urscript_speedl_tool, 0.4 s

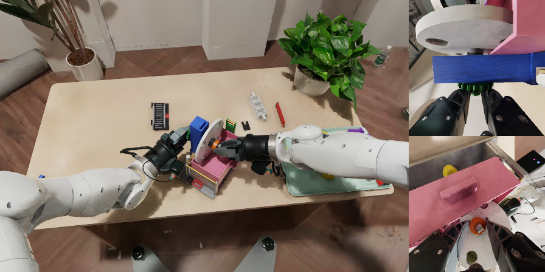R 46 690 401, -87 43 25, -47 -51 -72, 31. L -52 687 457, 66 0 75, -1 100 1, 16. Camera 816, 0 85 53, 100 0 0

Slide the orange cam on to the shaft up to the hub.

speedl(in_tool([-0.005, -0.001, 0.008, 0.00, 0.00, 0.00]), a=5) # right
rq_move(255) # right
speedl(in_tool([0.000, 0.000, 0.000, 0.00, 0.00, 0.00]), a=5) # left
rq_move(255) # left
